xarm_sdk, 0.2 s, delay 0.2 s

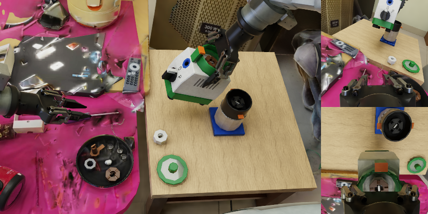R 507 -35 185, -5 38 -92, -100 -5 3, 80. L 449 250 95, 16 -84 -53, -90 -34 27, 33. Camera 3 205 869, 50 -16 -85, -9 -99 14
right.set_servo_cartesian([506.7, -34.8, 185.4, 178.1, 22.5, -87.8])
right.set_gripper_position(704)
left.set_servo_cartesian([449.0, 250.1, 94.7, 153.2, -53.9, -47.4])
left.set_gripper_position(291)

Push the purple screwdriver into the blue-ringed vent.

right.set_servo_cartesian([537.5, -26.3, 150.6, 181.6, 9.8, -73.7])
right.set_gripper_position(351)
left.set_servo_cartesian([463.0, 300.6, 52.8, 176.5, -47.3, -72.6])
left.set_gripper_position(299)
